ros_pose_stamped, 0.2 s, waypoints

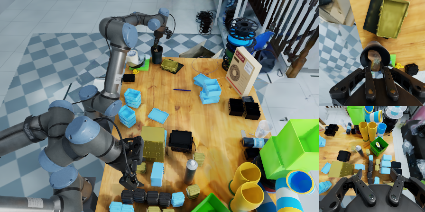R 369 -330 428, 48 -2 -88, -3 -100 1, 88. L 399 841 143, -21 5 -98, -20 -98 0, 31. Camera 426 -635 1159, 0 64 -77, 100 0 0
right_pose: {position: {x: 0.3688, y: -0.3299, z: 0.4285}, orientation: {x: 0.968, y: -0.012, z: 0.249, w: 0.007}}
right_gripper: {position: 0.0876}
left_pose: {position: {x: 0.3986, y: 0.8406, z: 0.1432}, orientation: {x: -0.989, y: 0.097, z: 0.109, w: 0.013}}
left_gripper: {position: 0.0307}

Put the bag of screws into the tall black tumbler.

left_pose: {position: {x: 0.3976, y: 0.8409, z: 0.1256}, orientation: {x: -0.989, y: 0.097, z: 0.110, w: 0.012}}
left_gripper: {position: 0.0000}
